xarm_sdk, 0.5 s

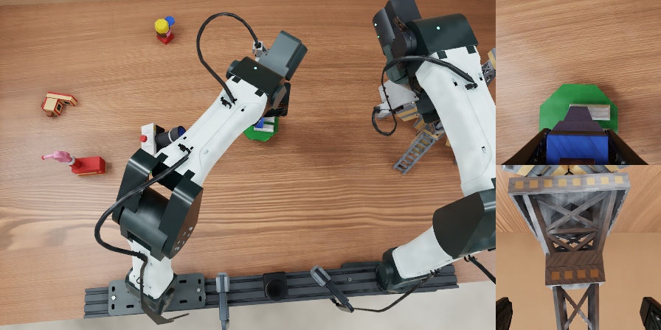R 319 -332 247, 12 -71 -70, 99 10 6, 82. L 380 1 134, 39 -4 -92, -18 -98 -3, 24. Camera -4 50 883, 31 -1 -95, -7 -100 -1
right.set_servo_cartesian([318.5, -332.0, 246.9, 174.7, 45.4, 92.0])
right.set_gripper_position(739)
left.set_servo_cartesian([380.3, 0.8, 134.2, -177.8, -22.9, -11.3])
left.set_gripper_position(213)

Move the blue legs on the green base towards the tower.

right.set_servo_cartesian([318.5, -332.0, 247.0, 174.7, 45.4, 91.9])
right.set_gripper_position(737)
left.set_servo_cartesian([304.2, -14.4, 158.3, -180.6, -26.8, -35.2])
left.set_gripper_position(64)
